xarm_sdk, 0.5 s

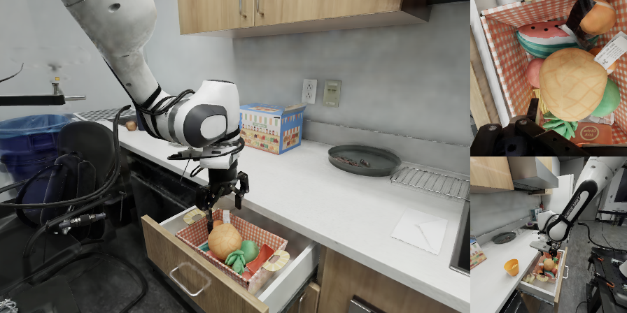R 554 103 203, 1 1 -100, 99 -13 0, 88. Camera 176 -346 599, 64 68 -36, 73 -69 -1
arm.set_servo_cartesian([554.4, 103.0, 202.8, 179.7, -0.5, 82.6])
arm.set_gripper_position(850)

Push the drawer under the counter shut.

arm.set_servo_cartesian([547.5, 102.4, 207.9, 180.2, -0.2, 82.0])
